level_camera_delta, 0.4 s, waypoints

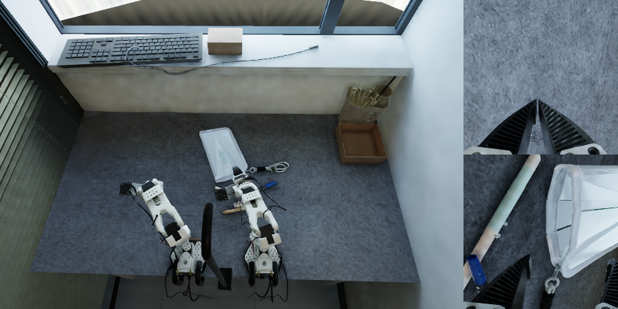R 7 870 378, -17 81 56, -30 -59 75, 54. L -255 848 324, -11 97 21, 0 -21 98, 0. Camera 927, -2 88 48, 100 2 0

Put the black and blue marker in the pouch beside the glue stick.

R577496505462497475480 L497492503500500500500
